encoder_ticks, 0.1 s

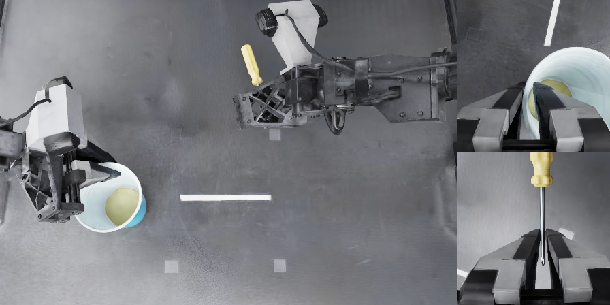R joints -12 9 27 -21 36 78, 130 -66 79, 25 28 -93, 30 -93 -21, 4. L joints 4 -22 61 2 13 -13, 24 158 111, 6 -61 -79, -97 -23 11, 6. Camera -123 -4 691, 28 0 -96, 0 -100 0
1910,2149,2358,1810,2453,2930,4,2089,1795,2745,2071,2193,1901,6

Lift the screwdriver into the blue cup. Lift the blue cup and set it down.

1925,2081,2392,1823,2419,3023,0,2087,1777,2713,2064,2226,1907,0
